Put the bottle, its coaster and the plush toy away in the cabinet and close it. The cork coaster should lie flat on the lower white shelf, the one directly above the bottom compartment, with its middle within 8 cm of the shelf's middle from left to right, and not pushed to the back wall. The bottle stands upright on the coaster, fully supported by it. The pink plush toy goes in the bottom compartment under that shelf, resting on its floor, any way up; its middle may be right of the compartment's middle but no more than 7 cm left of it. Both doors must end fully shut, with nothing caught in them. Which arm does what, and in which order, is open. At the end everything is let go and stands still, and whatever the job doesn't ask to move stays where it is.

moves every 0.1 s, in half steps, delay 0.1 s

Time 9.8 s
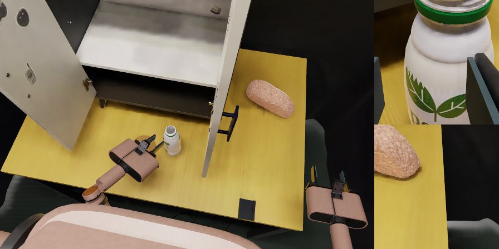C565 R605715313520536591598497480078e585691162 L469741348556545570578499438032e362706245

L409580526472496524500
L433586530470496524500
L456586533470498524500
L483564528477498519500
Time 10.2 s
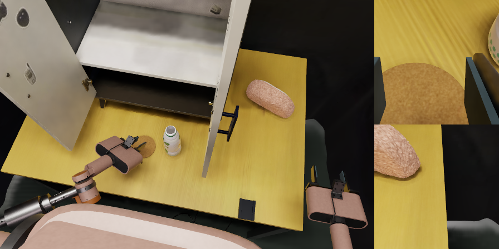C565 R605715313520536591598497480078e585691162 L452759354544567559581500441031e352703261

L502542522482498512500
L507518513491500506500
L505504505
hold
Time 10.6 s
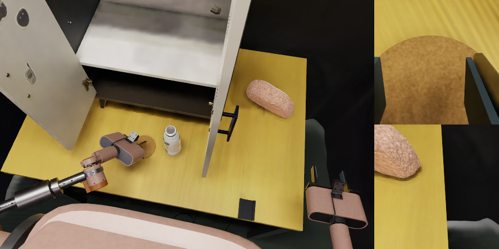C565 R605715313520536591598497480078e585691162 L451767358538576552581500441031e355704272

hold
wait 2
L506516507
L513530514
L521552524
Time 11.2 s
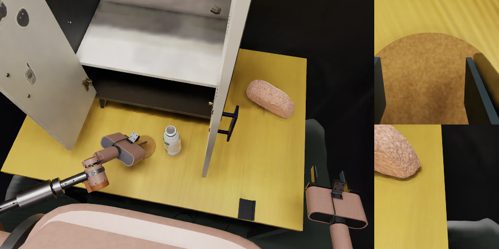C565 R605715313520536591598497480078e585691162 L452769358537577552581500441031e356704273

L529568533
L519558523
L508544511
L503528504
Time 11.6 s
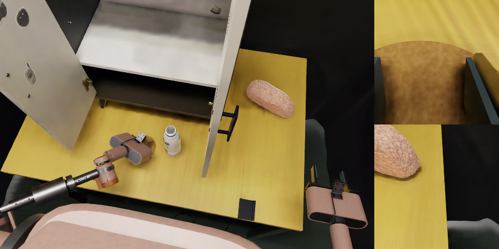C565 R605715313520536591598497480078e585691162 L456781363538577552581500441031e363706275

L502514502
L500508498
L498506498
L496504499
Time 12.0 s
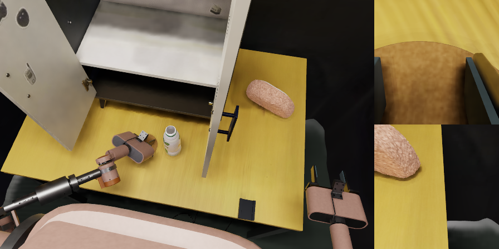C565 R605715313520536591598497480078e585691162 L458781365539575553581500441031e365706275

L496504499
L495506497
L495506497
L496506499
L497504496
L497504496
L496506499
L497506496
L497506496
L498504498
L494504493
L491506487
L479506466
L471504449
L465504438
L462506432
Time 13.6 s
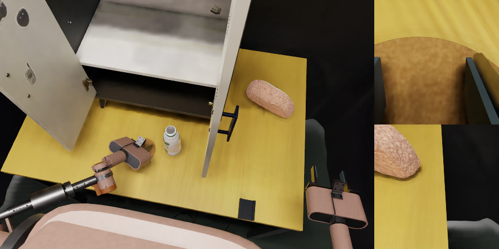C565 R605715313520536591598497480078e585691162 L455781358539575553580500441031e361706269

L461506430
L461506430
L461506430
L461506430
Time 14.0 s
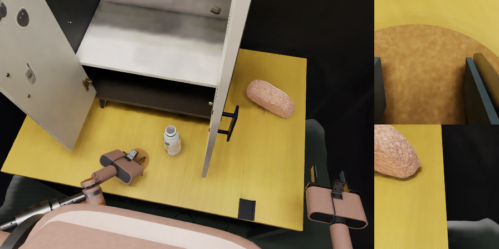C565 R605715313520536591598497480078e585691162 L448781344539575553581500441031e354704257

L459508429
L459506431
L461506430
L461508428
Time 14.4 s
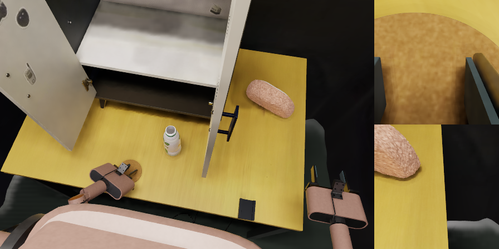C565 R605715313520536591598497480078e585691162 L441781331539575553581500441031e348701244

L461508430
L462508434
L472508453
L482506469
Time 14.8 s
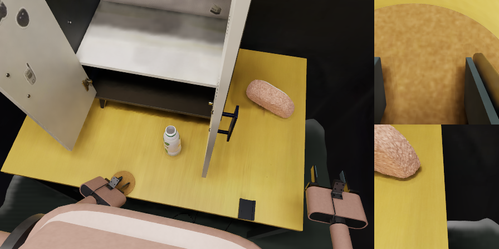C565 R605715313520536591598497480078e585691162 L435781319540575553580500441031e344696233

L489506484
L493506493
L493506495
L493506495
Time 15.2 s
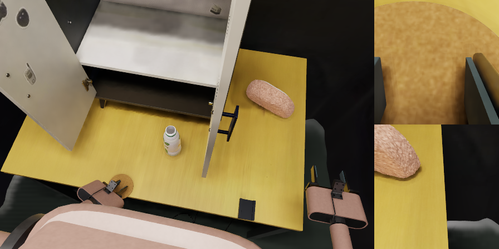C565 R605715313520536591598497480078e585691162 L433781316539575553580500440031e343694230

L495506497
L495506497
L493506497
L495506497
L495506495
L493506497
L495506497
L495506497
L495506497
L495500497
L493492497
L493478493502502502500
L493466493507506503500
L487470486520516506500
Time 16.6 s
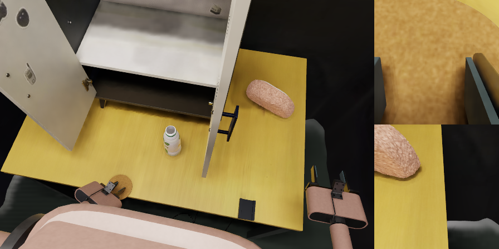C565 R605715313520536591598497480078e585691162 L431779315538576553580501440031e341692228

L481478477531524510500
L476484470536528515500
L471490469538528517500
L473492467540530516500
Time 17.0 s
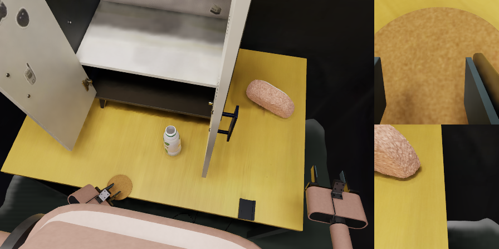C565 R605715313520536591598497480078e585691162 L428773311543565562567523429031e345687214

L467494466540530518500
L456506456538520519511e722470398
L463504460540518516511e631482461
L474506475542516518500
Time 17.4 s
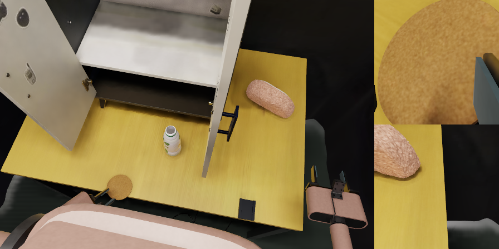C565 R605715313520536591598497480078e585691162 L424772305550552569544553428040e381682190

L486508482540514518500
L485512487538514519500e520518516
L485512487541516520500e492522520
L487512486538516519500
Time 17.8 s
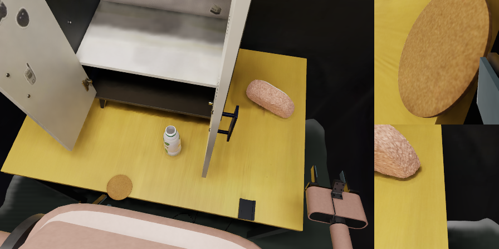C565 R605715313520536591598497480078e585691162 L422774300553537576524580445041e392684190

L489512488537516519500
L490508492527512515500
L493506495516506507500e470512514
L496504499507502503500e473504506
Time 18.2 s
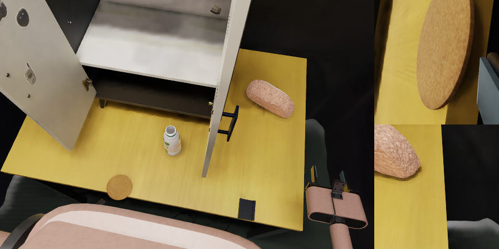C565 R605715313520536591598497480078e585691162 L419775298557525578508593464041e391688195

hold
hold
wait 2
L502504502508500500500
L507510503515502503500
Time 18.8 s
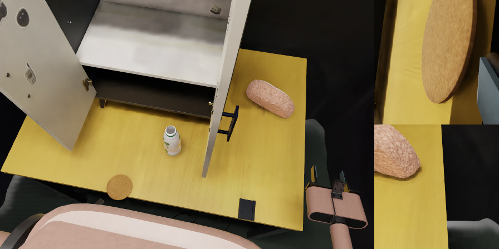C565 R605715313520536591598497480078e585691162 L419776298558523578507594467041e388690197

L511524506527502505500
L516532509542504506500e490564590
L521536514536502505500e485562597
L519528523527502505500
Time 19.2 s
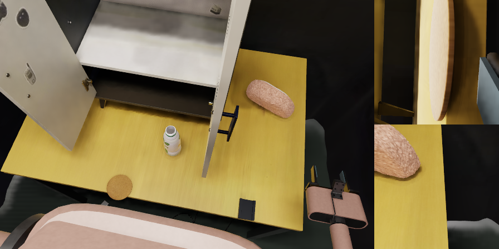C565 R605715313520536591598497480078e585691162 L422780298559507581502599490041e388698208

L522516528515502501500
L522512530
L517504525
L511502514
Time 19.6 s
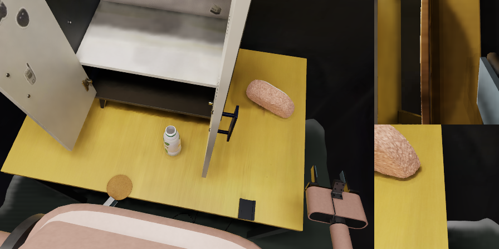C565 R605715313520536591598497480078e585691162 L426783304560500580501600499041e388704220

L504500507502500500460
L500500502502500500460
L500500500500500500478
hold
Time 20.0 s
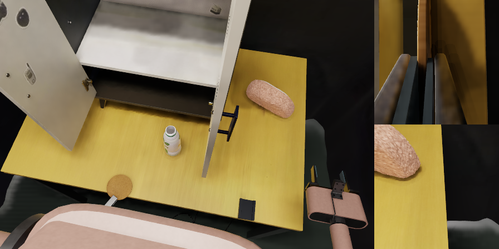C565 R605715313520536591598497480078e585691162 L427783305560499580501600501003e388705222

hold
hold
L500488500
L500476500
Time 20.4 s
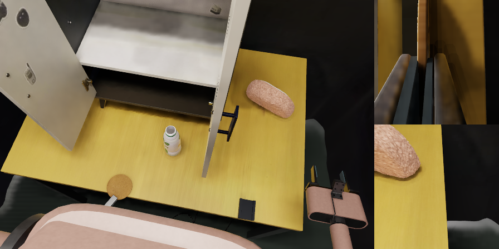C565 R605715313520536591598497480078e585691162 L427783306560500580500600500002e388704221

L505448505498500502498
L510426510495498503498
L521406524488496511498e495432393
L530394539483496516498e485422395
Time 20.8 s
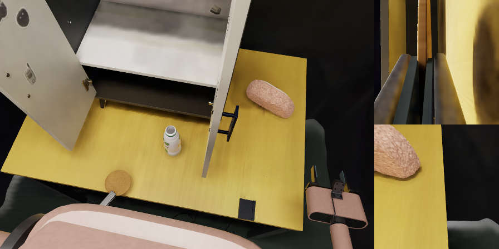C565 R605715313520536591598497480078e585691162 L428772308558505581498600495002e390698208

L536382548479496517499
L537384552477494519498
L540386549477494519499
L541380553479496517499e385486505
